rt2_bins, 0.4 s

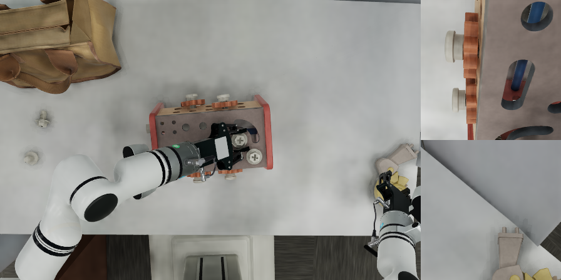R 287 -413 94, 31 -43 -85, -69 -71 11, 50. L 399 -55 172, 11 -68 -72, 99 16 0, 31. Camera 489 4 858, -13 0 -99, 0 -100 0

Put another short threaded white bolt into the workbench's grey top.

0 128 128 128 128 128 128 46 128 128 128 127 129 128 130
